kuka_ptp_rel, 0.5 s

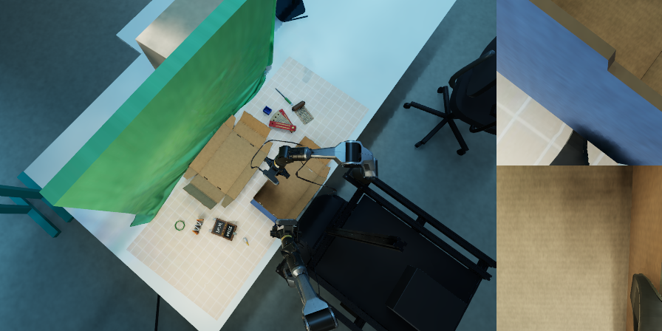R joints 35 123 -94 13 60 -62, 347 -7 48, -3 22 -97, 100 -1 -3, 2. L joints -36 64 -14 -20 22 38, 146 166 37, 25 -33 -91, -79 -61 1, 72. Camera 319 238 1218, 13 -16 -98, -78 -63 0

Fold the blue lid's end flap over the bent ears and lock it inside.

R: PTP_REL {A1 -0.01, A2 0.02, A3 -0.04, A4 0.00, A5 0.02, A6 -0.05}
R: GRIP(0.0)
L: PTP_REL {A1 -8.96, A2 5.19, A3 -8.42, A4 22.71, A5 9.37, A6 -19.10}
L: GRIP(60.9)
